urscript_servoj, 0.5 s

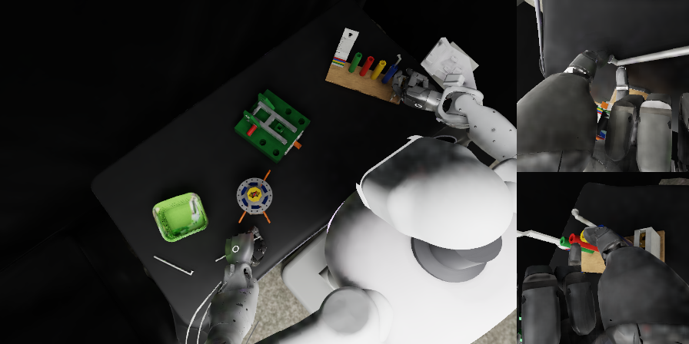R joints -25 -42 104 102 113 -31 -7, 387 -428 161, 89 -42 -19, -43 -90 0, 14, tips -40 -84 193, -38 -105 192, -22 -78 94, -2 -80 88, 17 -86 79. L joints 55 -75 -25 98 -103 -39 5, 235 254 13, -5 -40 -91, 99 -13 1, 19, tips -49 82 189, -49 109 189, -27 82 91, -7 83 86, 12 89 76. Camera 222 258 1208, 16 -11 -98, -59 -81 -1
servoj([-0.4335, -0.7331, 1.8202, 1.7773, 1.9782, -0.5340, -0.1241]) # right
rq_move(217) # right
set_thumb([-0.040, -0.084, 0.193]) # right
set_index([-0.038, -0.105, 0.192]) # right
set_middle([-0.022, -0.078, 0.094]) # right
set_ring([-0.002, -0.080, 0.088]) # right
set_little([0.017, -0.086, 0.079]) # right
servoj([0.9552, -1.3120, -0.4301, 1.7026, -1.7900, -0.6747, 0.0940]) # left
rq_move(204) # left
set_thumb([-0.049, 0.082, 0.189]) # left
set_index([-0.049, 0.109, 0.189]) # left
set_middle([-0.027, 0.082, 0.091]) # left
set_ring([-0.007, 0.083, 0.086]) # left
set_little([0.012, 0.089, 0.076]) # left

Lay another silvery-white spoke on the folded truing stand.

rq_move(211) # right
set_thumb([-0.040, -0.085, 0.193]) # right
set_index([-0.038, -0.104, 0.192]) # right
servoj([0.9487, -1.2971, -0.4318, 1.6862, -1.7841, -0.6819, 0.0973]) # left
rq_move(196) # left
set_thumb([-0.049, 0.083, 0.189]) # left
set_index([-0.048, 0.109, 0.189]) # left
